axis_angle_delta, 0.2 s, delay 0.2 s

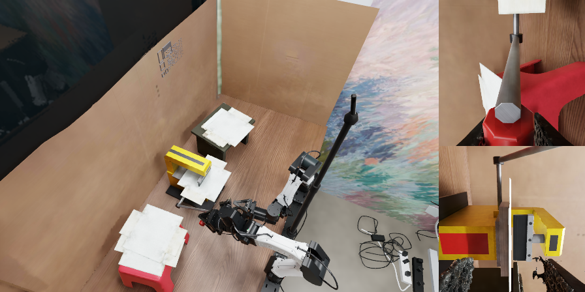R 277 77 183, 99 10 0, 0 0 100, 54. L 369 220 247, 88 -3 -48, -48 2 -88, 29. Camera 106 617 1367, 26 -55 -79, -90 -43 0

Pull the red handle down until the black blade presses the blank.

right position: 4.7 2.3 0.0; rotation: 0.03 -0.01 -1.00 11.6
left position: 4.7 0.0 4.1; rotation: -0.15 0.99 0.01 4.5; gripper: 2.8
